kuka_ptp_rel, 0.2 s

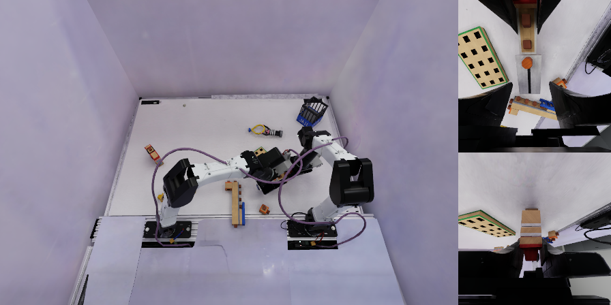R joints 4 91 59 -64 -14 72, 223 -217 73, -12 23 -97, -93 -37 3, 31. L joints -66 113 92 -40 1 0, 181 -116 92, 17 -45 -88, -92 -38 2, 82. Camera -178 27 953, 51 1 -86, 0 -100 -2

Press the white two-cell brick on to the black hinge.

R: GRIP(0.0)
L: PTP_REL {A1 0.02, A2 -0.72, A3 1.05, A4 -1.21, A5 -0.08, A6 0.07}
L: GRIP(82.2)
